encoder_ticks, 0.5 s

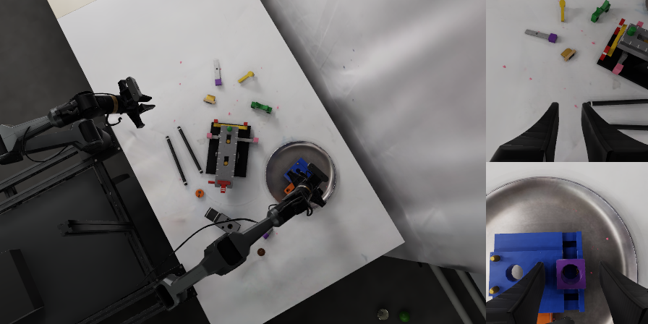R joints 7 143 -122 8 47 -15, 595 -207 63, 48 15 -87, 29 -96 -1, 55. L joints -1 47 -34 -5 41 5, 232 275 207, 66 -5 -75, -8 -100 0, 23. Camera 310 -223 1442, 8 14 -99, 88 -48 0
2127,3674,665,2140,2577,1882,55,2041,2588,1664,1988,2512,2109,23

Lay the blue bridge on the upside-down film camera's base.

2128,3674,665,2140,2577,1884,12,2041,2588,1664,1988,2512,2109,24
